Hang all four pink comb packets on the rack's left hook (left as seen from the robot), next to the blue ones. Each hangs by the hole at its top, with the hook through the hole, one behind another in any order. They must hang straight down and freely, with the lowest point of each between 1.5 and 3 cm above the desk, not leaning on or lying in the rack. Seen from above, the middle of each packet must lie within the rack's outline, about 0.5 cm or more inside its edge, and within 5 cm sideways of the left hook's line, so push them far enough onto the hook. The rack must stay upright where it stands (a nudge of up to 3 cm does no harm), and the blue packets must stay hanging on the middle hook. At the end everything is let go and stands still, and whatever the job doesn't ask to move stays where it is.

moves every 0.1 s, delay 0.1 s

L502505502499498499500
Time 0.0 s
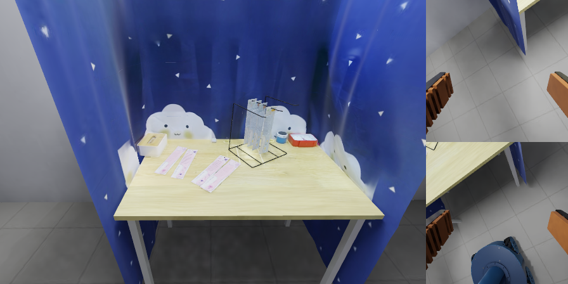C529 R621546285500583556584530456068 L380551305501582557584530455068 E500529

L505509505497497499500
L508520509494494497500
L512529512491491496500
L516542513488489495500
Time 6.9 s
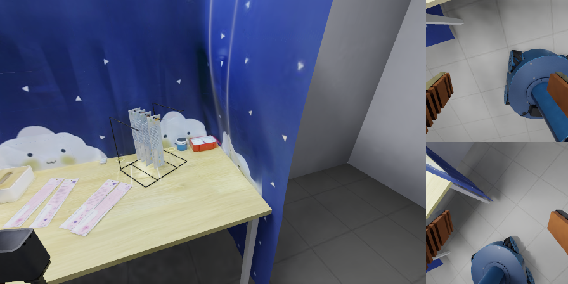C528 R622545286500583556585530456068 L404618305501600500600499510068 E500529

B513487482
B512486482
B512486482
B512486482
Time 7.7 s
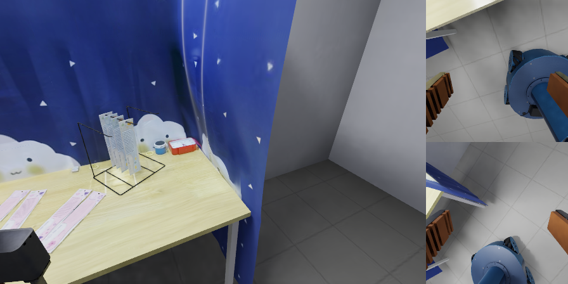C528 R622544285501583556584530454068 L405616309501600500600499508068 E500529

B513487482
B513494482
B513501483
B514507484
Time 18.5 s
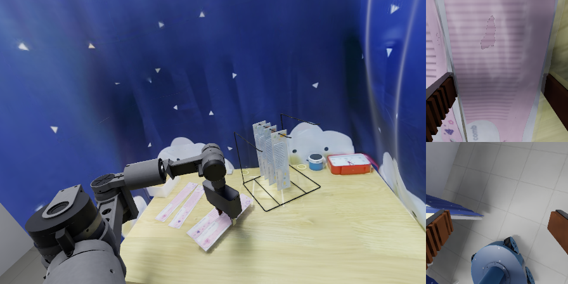C524 R610548169545583534515530406068 L478640389494598517570516430059 E556532

L511477489524486502490
L513478486523485498490
L515478483523484495490
L519478481522484491490
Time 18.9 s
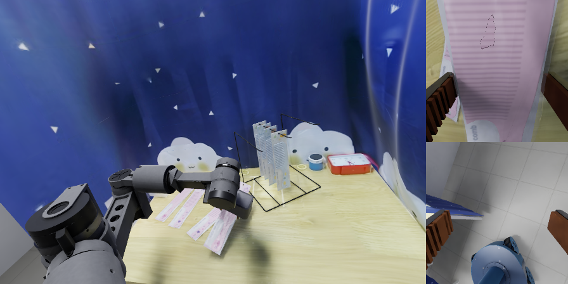C524 R610548169545583534515530406068 L483630384485587548584537460059 E556532

L524478479522485488490
L528478479524486486490
L532479479525487484490
L535482482526489485490
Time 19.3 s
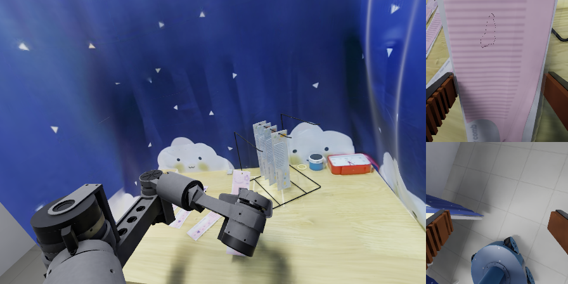C524 R610548169545583534515530406068 L494620377485568572596528494059 E556532

L536483486527490488490
L534487491526491491490
L532490495525492494490
L528492501523492497490
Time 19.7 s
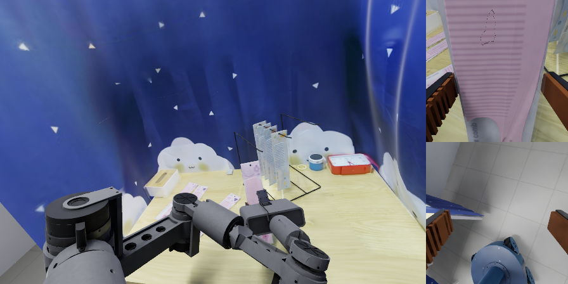C524 R610548169545583534515530406068 L508613373481537591598510517059 E556532

L525494505521493499490
L521495512518493500490
L518496517516493501490
L511497519512495501490
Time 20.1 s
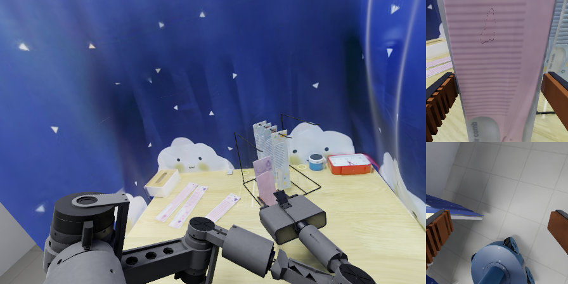C524 R610548169545583534515530406068 L517611378470508595595503530059 E556532

L506498519507497501490
L502499516503498500490
L500499511
L500499508
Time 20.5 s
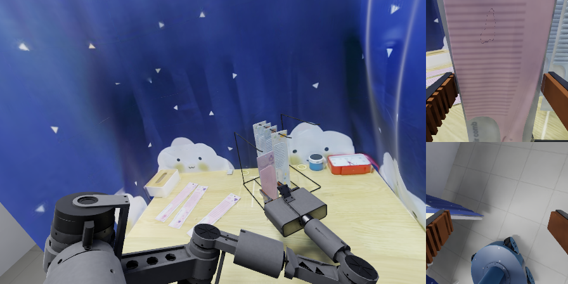C524 R610548168545583534515530406068 L520610385466499594594501534059 E556532

L500500506
L500500503
hold
hold
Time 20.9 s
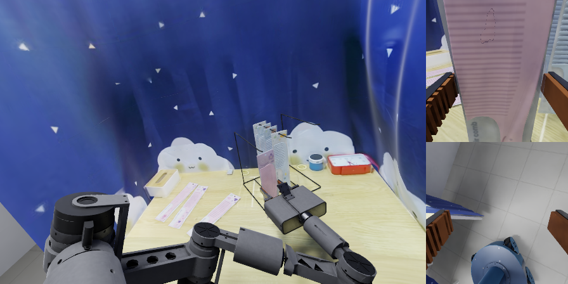C524 R610548168545583534515530406068 L520610386466500594594500534059 E556532

hold
L499501502
L499502505
L499502507
L499500508
L499499506
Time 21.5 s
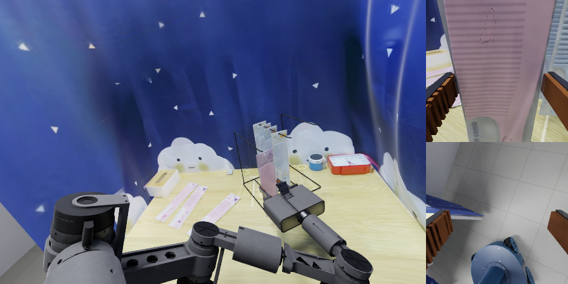C524 R610548168545583534515530406068 L520610388466500594594501534059 E556532

L500500504
hold
hold
hold
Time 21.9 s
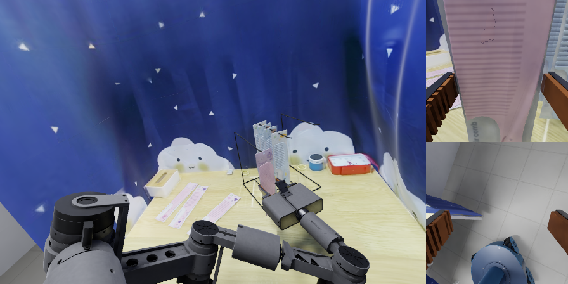C524 R610548168545583534515530406068 L519610390466500594594501534059 E556532

hold
L499499495
L499498490
L499499496
L500500504
L500500505
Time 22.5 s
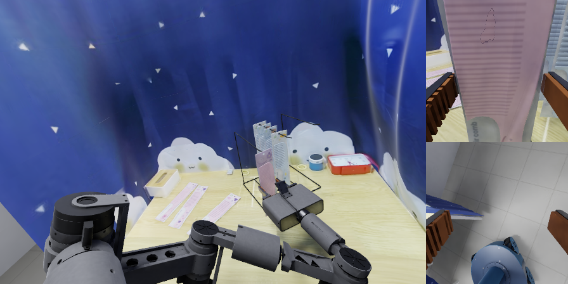C524 R610548168545583534515530406068 L519610388466500594594500534059 E556532

L500500503
hold
hold
hold
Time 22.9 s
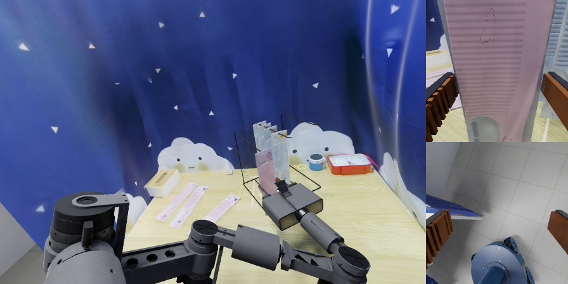C524 R610548168545583534515530406068 L519610389466500594594500534059 E556532

hold
L499500502
L499499505
L500499505
L500500504
L500500503
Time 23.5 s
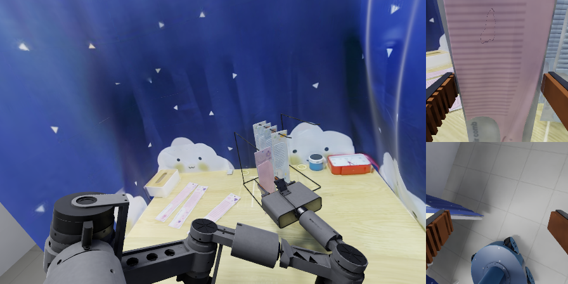C524 R610548168545583534515530406068 L519609391466500594594500534059 E556532

L499500504
L498501505
L498502505
L499501503
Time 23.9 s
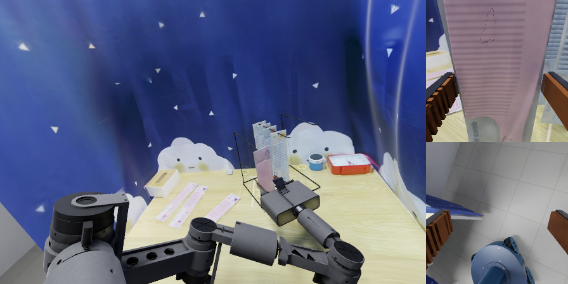C524 R610548168545583534515530406068 L518610393466499594594500534059 E556532

hold
hold
hold
L501501496
L502500493
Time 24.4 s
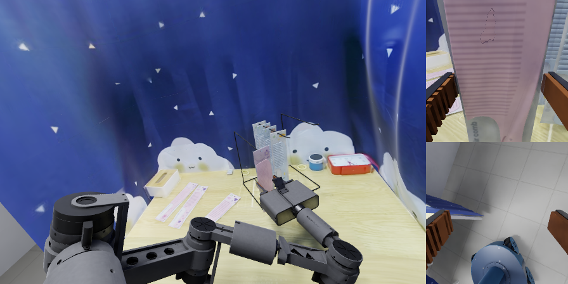C524 R610548168545583534515530406068 L518610393466499594594501534059 E556532

L500500491
L497502489
L497501496
L499500504
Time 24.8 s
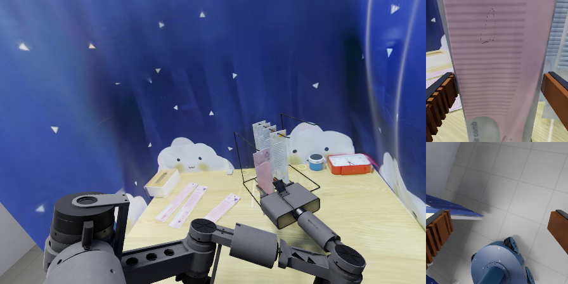C524 R610548168545583534515530406068 L518610390466500594594501534059 E556532

L500500505
L500500503
hold
hold
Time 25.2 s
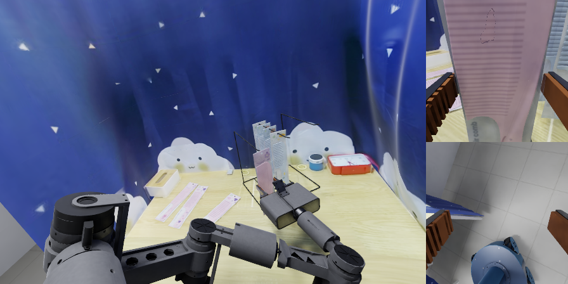C524 R610548168545583534515530406068 L518610391466500594594501534059 E556532

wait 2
L500499496
L500498492
L500499497
L500500504
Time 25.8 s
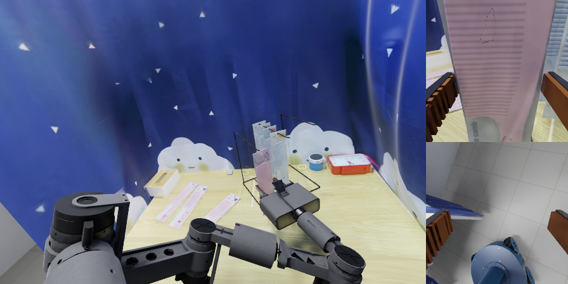C524 R610548168545583534515530406068 L517610390466500594594501534059 E556532

L499500505
L500500503
hold
hold
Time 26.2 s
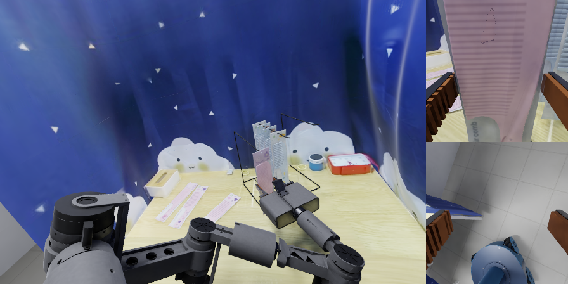C524 R610548168545583534515530406068 L518610391466500594594500534059 E556532

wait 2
L500500502
L500500504
L500499504
L500499504
L500500504
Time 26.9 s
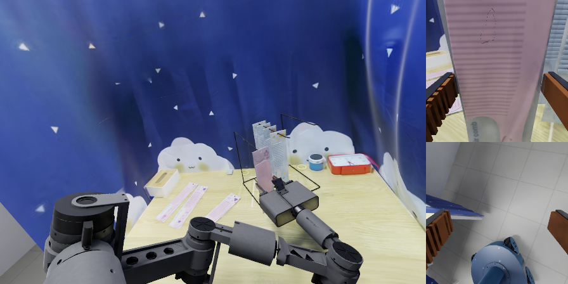C524 R610548168545583534515530406068 L518609392466500594594500534059 E556532

L499501504
L498502504
L498502505
L499501503
